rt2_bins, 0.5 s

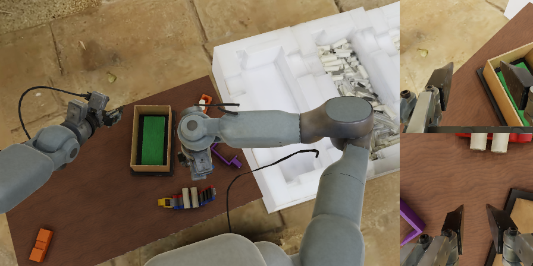R 368 -61 244, -4 8 -100, 4 100 8, 25. L 596 114 352, 54 -46 -71, -65 -76 1, 52. Camera 98 -5 1447, 29 -9 -95, -29 -96 0

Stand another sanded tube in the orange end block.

0 104 148 125 121 180 114 194 128 128 128 128 128 128 125
